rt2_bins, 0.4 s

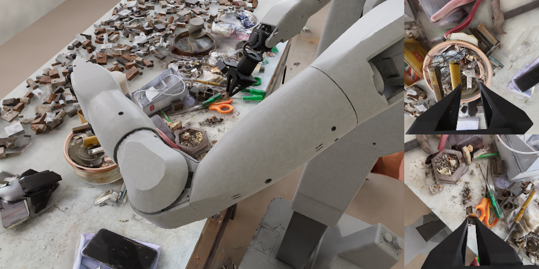R 409 -105 107, 30 37 -88, 77 -64 -1, 14. L 621 300 168, -2 -3 -100, -81 59 0, 37. Camera 52 754 904, 32 -59 -74, -88 -48 0

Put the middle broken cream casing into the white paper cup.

0 129 90 128 128 128 128 233 128 128 128 128 128 128 147
